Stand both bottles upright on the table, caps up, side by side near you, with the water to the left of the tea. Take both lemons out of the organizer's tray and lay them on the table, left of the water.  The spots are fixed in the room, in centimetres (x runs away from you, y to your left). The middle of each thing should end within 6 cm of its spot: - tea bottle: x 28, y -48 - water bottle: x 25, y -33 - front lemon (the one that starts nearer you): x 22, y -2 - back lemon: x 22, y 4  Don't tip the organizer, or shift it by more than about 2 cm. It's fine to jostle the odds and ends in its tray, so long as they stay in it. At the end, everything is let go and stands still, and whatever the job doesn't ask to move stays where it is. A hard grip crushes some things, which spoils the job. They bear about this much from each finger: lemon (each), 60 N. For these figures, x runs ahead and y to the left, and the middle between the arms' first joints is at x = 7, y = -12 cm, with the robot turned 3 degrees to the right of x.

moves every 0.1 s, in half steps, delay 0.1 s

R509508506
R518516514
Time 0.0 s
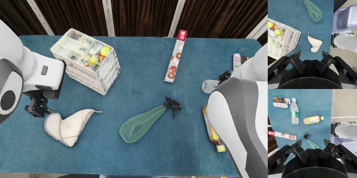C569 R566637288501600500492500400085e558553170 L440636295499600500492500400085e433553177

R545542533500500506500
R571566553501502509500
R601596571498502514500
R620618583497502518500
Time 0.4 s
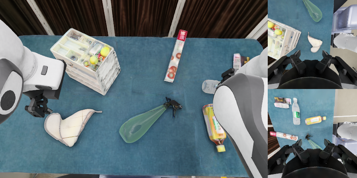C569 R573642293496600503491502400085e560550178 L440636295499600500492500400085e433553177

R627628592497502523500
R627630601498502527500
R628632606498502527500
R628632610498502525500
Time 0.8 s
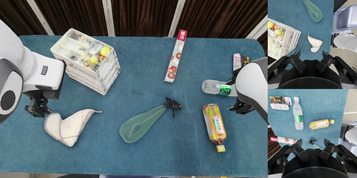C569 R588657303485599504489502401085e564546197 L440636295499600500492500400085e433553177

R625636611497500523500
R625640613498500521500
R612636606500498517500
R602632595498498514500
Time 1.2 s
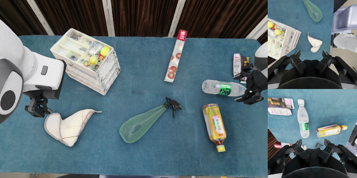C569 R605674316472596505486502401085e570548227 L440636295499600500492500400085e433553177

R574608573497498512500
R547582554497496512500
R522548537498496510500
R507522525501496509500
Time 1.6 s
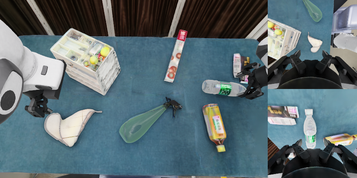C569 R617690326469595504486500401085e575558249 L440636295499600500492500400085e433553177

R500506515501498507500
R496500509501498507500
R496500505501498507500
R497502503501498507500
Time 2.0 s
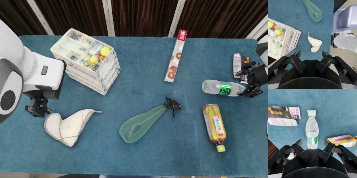C569 R617691328468595504486500401085e575560252 L440636295499600500492500400085e433553177

R498504504
R501504503
R499504502
hold
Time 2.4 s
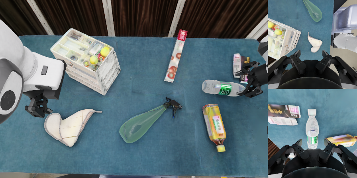C569 R617691328466594504487500401085e576560252 L440636295499600500492500400085e433553177

hold
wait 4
R498510499
R495520502
R486548503
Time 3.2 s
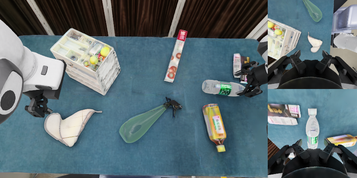C569 R617691328465594504487500401085e576561253 L440636295499600500492500400085e433553177

R480572507
R478586506
R480592507
R488576504500500494500
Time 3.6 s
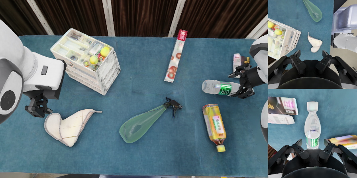C569 R612701329463593504487499401085e577565257 L440636295499600500492500400085e433553177

R492560503500500494500
R500538504502500494500
R504524506504502495500
R508512507505502493500
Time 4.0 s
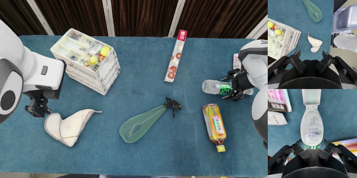C569 R609709328464593502488498401085e577568261 L440636295499600500492500400085e433553177

R510506506505502493500
R509504506502500494500
R507502503
R507504503502500494465
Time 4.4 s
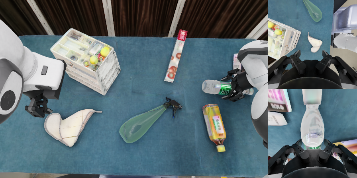C569 R610709329464593503487498401085e577568262 L440636295499600500492500400085e433553177

R507504503502500494465
R506504502502500494460
R504502500502500496460
R503504497501500498460
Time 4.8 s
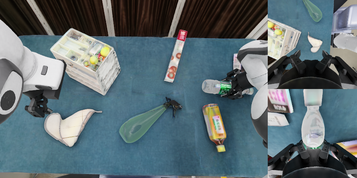C569 R610709330465594504487500401060e577568262 L440636295499600500492500400085e433553177

R502506496501500498460
R502498496501500498460
R502490496501500498460
R502468496501500498460
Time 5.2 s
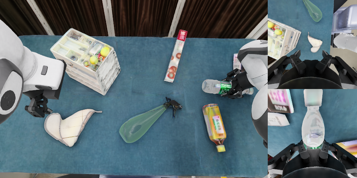C569 R610709330465594504487500401059e577568262 L440636295499600500492500400085e433553177

R502444496
R502434496
R500424496
R497432492
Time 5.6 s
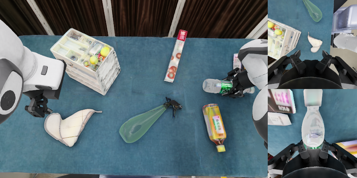C569 R611707330466594505489501401059e577568261 L440636295499600500492500400085e433553177

R494444489
R490456483497504503490
R490462483495504502490
R490464483495502502490
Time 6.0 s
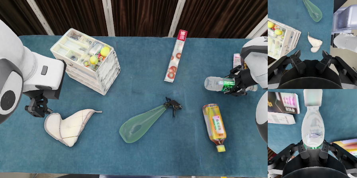C569 R612704331467594506488502401059e577565258 L440636295499600500492500400085e433553177

R491464485495502502490
R489466489
R490472492
R493484495
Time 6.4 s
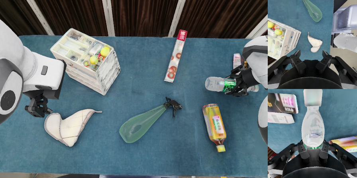C569 R611700330466594504488500401059e576564257 L440636295499600500492500400085e433553177

R494496498
R498506499
R502510501
R504508502
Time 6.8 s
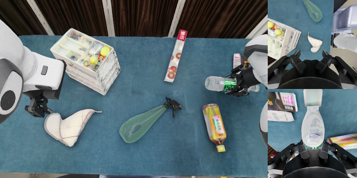C569 R610698329466594504487500401059e575562255 L440636295499600500492500400085e433553177

R505506504
R507506505
R504506506
R504506506
R506506507
R506504507
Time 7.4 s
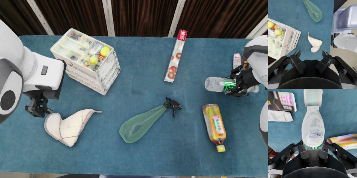C569 R610699328466594504487499401060e575563255 L440636295499600500492500400085e433553177

R505502509
R504500506
R502500505
hold
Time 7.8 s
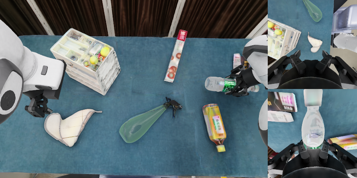C569 R610699329466594504488499401060e575563256 L440636295499600500492500400085e433553177

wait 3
R499488497501502498490
R498474495
R483444478499510487490
R470416462496518477490
R446404437496526468490
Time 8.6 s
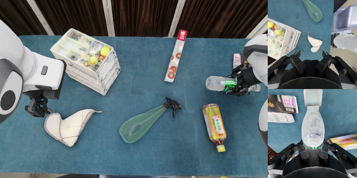C569 R611697329470595503486499401060e574561254 L440636295499600500492500400085e433553177

R424402415495532464490
R415418405495534464490
R415436401495532465490
R422450406496532468490
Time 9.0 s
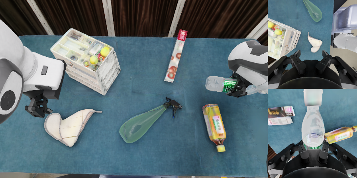C569 R605685322490600499472497404060e568552239 L440636295499600500492500400085e433553177

R432460412496532468490
R435466415493534465490
R432468416491536464490
R422468406482540460490
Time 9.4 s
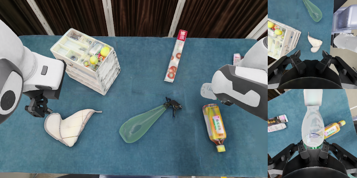C569 R597680310510599493456498410060e566547225 L440636295499600500492500400085e433553177

R415466396473544455490
R412466387465548449490
R410466381460552445490
R411472378453554444490
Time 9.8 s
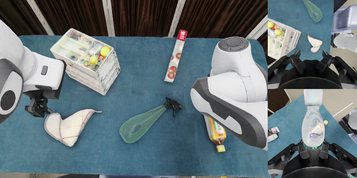C569 R582676293530590470434497425059e562545219 L440636295499600500492500400085e433553177

R414476381447554444490
R410486381440556450490
R403498383436556457490
R397512381433554462490
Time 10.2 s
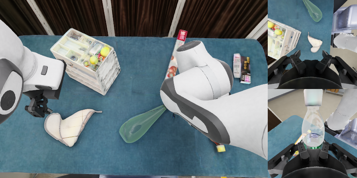C569 R569673274538569439415499447059e557547226 L440636295499600500492500400085e433553177

R396522378432552466490
R405540388440542473490
R417554402448534479490
R442558431462522487490
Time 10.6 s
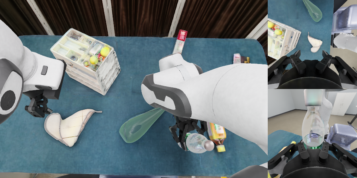C569 R555679258528545415405499468059e551553242 L440636295499600500492500400085e433553177

R462552455473514491490
R479542476483508493490
R486534488491506496490
R487528490494504498490
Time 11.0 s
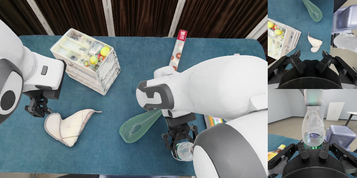C569 R552687253526536410404500472059e548559252 L440636295499600500492500400085e433553177

R487522490496504498490
R488516487
R488510487496504498490
R489508485
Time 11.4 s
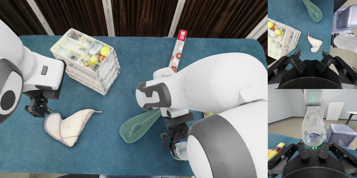C569 R552690254526536410404500472059e547562255 L440636295499600500492500400085e433553177

R489508485
R489508485
R489508485
R489508485
R491508485
R492506488
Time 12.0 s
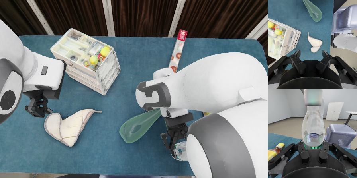C569 R551690253525535410404501473059e547562256 L440636295499600500492500400085e433553177

R494506489
R494504489
R495504491
R497504492
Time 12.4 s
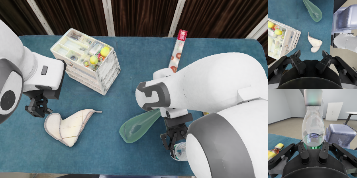C569 R551690253525535410403501474059e547562256 L440636295499600500492500400085e433553177

R497504492
R497504492
R499504493
R499504493
R499504493
R499504493
R499504493
R499504493
R499504493
R499504493
R499504493497500501526
R499504493497500501526
R499504493497500501526
R502502496499500502519
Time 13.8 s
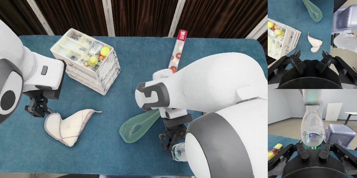C569 R550691252524534409403500474071e546563256 L440636295499600500492500400085e433553177

R501490513502498501510
R500480526
R493460555
R485440578
